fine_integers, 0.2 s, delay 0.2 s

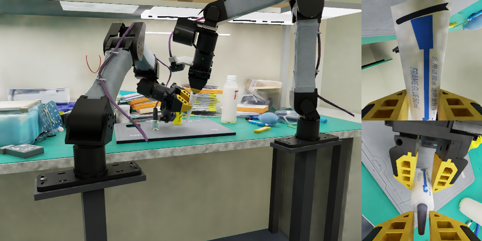R 248 -68 158, 45 -2 -89, 73 -57 38, 11. L 282 -64 102, -60 -72 -33, 64 -69 34, 24. Camera -582 382 238, 89 -42 -19, -43 -90 -1
24771,-6847,15797,25260,13247,5862,1088,28172,-6352,10163,20602,5355,-12249,2439

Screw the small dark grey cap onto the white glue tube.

25499,-6842,14690,30011,2407,7160,660,28223,-6385,10294,20550,5350,-12278,1362
